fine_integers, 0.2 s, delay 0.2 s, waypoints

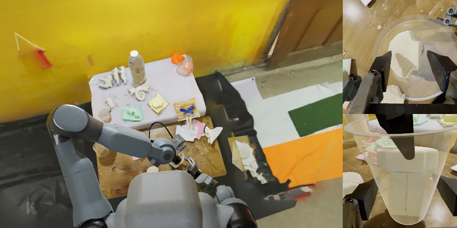R 308 -50 52, 69 68 -26, 70 -71 -1, 69. L 313 -50 103, 19 -18 -97, -77 -64 -3, 46. Camera -6 -13 1285, 42 -3 -91, -7 -100 0
30823,-5023,5210,-20195,-8220,-15427,6944,31268,-5019,10311,27471,-12967,3750,4621

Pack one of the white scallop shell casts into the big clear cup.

30814,-4995,5334,-20122,-8298,-15498,2836,31046,-4900,11523,27463,-12947,3814,4595
